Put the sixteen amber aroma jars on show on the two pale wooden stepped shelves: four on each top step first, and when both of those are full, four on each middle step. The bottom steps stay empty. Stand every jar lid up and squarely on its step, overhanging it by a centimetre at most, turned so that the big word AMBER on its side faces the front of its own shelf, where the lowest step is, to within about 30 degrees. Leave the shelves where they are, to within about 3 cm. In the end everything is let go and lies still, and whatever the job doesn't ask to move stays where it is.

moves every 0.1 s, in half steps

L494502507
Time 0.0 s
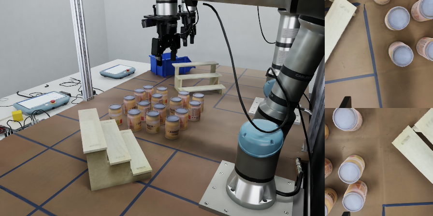C524 R534570604505600498551499586088 L501566491501600503561498579087

L473506525
L445514554500504500500
L410526592498508501500
L380544631498510501500
L354570666498512501500
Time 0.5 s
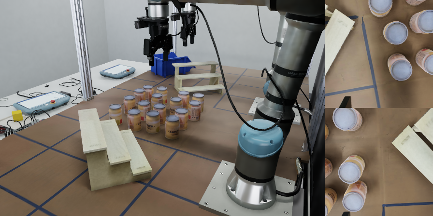C524 R534570604505600498551499586088 L491569500501600502563498578087

L338600698498514501500
L373588659498512501500
L372614675498512501500
L376642686498512501500
L404618650498510501500
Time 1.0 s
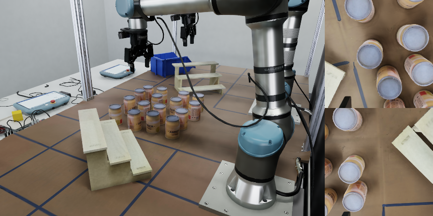C524 R534570604505600498551499586088 L470584527501600501568499574087

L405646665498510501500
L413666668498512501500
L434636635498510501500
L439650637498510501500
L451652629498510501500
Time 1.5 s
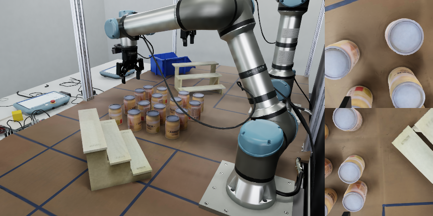C524 R534570604505600498551499586088 L458606549501600500571500570087

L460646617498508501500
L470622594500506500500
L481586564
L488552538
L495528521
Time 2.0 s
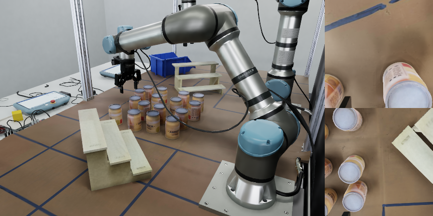C524 R534570604505600498551499586088 L454622562500600500573500568087

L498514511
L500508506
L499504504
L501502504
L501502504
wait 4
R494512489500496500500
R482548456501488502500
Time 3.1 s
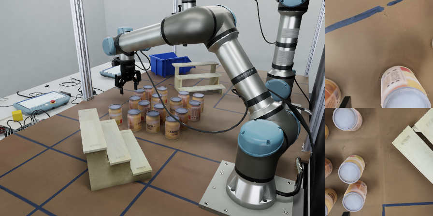C524 R534570604505600498550499586088 L454623563501600500574500568087

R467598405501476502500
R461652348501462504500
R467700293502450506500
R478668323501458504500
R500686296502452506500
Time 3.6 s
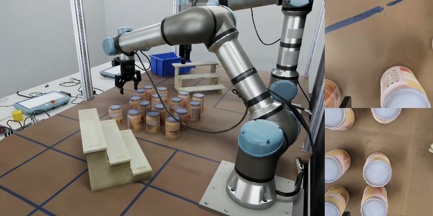C524 R529591583503600499534500594088 L454623563501600500574500568087

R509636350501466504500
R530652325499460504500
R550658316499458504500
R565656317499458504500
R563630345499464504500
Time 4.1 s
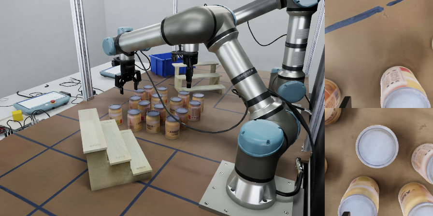C524 R533614556501600500514500599088 L454623563501600500574500568087

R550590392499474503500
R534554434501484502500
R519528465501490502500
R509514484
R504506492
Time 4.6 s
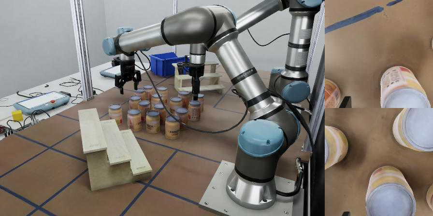C524 R538623546500600500505500600088 L454623563501600500574500568087

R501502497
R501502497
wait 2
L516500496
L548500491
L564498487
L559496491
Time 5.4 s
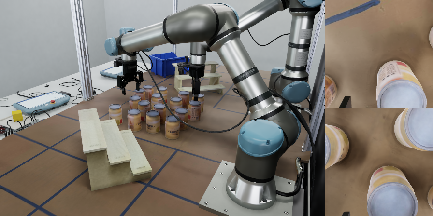C524 R539623545500600500504500600088 L458624562501600500574500568087

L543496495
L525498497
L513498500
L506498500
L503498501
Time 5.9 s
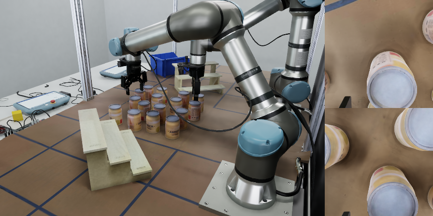C524 R539623545500600500504500600088 L462624561501600500574500568087

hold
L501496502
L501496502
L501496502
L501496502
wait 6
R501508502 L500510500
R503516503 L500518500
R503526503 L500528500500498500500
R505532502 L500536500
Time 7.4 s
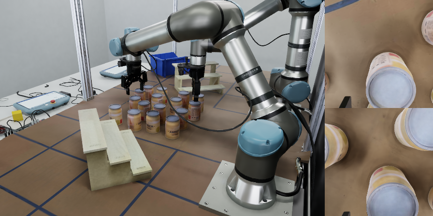C524 R539625546500600500504500600088 L462624561500600500573500568087

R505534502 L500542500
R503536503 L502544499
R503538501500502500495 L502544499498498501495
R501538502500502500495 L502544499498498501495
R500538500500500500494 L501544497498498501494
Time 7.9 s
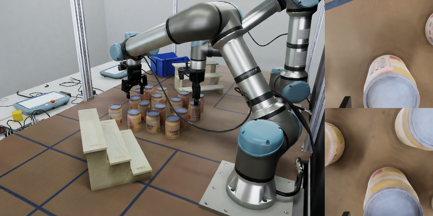C524 R539630546500600500504500600085 L462629562500600500573500569085

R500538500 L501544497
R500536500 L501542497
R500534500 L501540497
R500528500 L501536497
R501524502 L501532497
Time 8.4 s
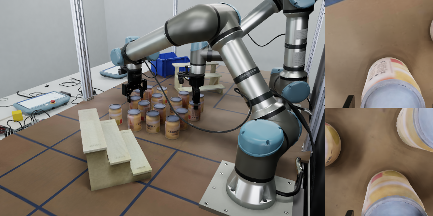C524 R539635546500600500504500600082 L462634561499600500572500569081

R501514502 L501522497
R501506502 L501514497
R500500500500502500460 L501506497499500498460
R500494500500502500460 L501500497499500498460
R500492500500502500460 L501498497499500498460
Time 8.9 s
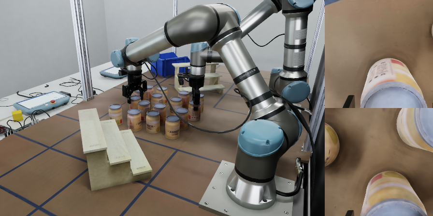C524 R539636546500600500504500600073 L462635561500600500572500569074

R500488500 L499494498
R500484500500500500460 L499490498500500500460
R498482501500500500460 L499488498500500500460
R498478501500500500460 L499482498500500500460
R498476501 L497480499500500500460
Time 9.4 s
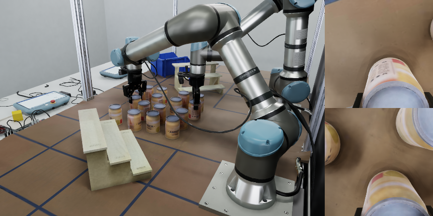C524 R540634546501600500505500600065 L462634561500600500572500569064

R498464501500508500490 L497466499500496500490
R498452501501516502490 L497456499500492500490
R498432501501530502490 L499436498500484500490
R498418501501542502490 L499422498500478500490
R498402501501552502490 L499406498500472500490
